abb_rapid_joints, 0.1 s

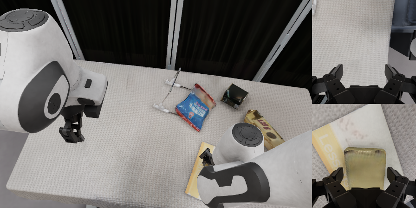R joints 6 4 9 -166 -3 170 11, 324 -158 33, 0 0 -100, -62 -78 0, 82. L joints -1 -41 0 -154 1 113 43, 329 248 305, 1 1 -100, -100 -2 -1, 79. Camera 85 25 831, 53 7 -85, 13 -99 0
T_ROB_R: MoveAbsJ [5.7,3.6,9.3,-166.5,-2.6,169.9,11.2], vmax, fine, tool0;
T_ROB_R: g_MoveTo 82.1;
T_ROB_L: MoveAbsJ [-0.8,-41.4,-0.2,-154.3,0.7,113.3,43.0], vmax, fine, tool0;
T_ROB_L: g_MoveTo 79.0;

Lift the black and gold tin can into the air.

T_ROB_R: MoveAbsJ [5.4,2.0,9.9,-166.6,-1.1,168.3,10.2], vmax, fine, tool0;
T_ROB_R: g_MoveTo 85.0;
T_ROB_L: MoveAbsJ [-0.8,-34.7,-0.5,-150.1,-4.7,111.7,35.3], vmax, fine, tool0;
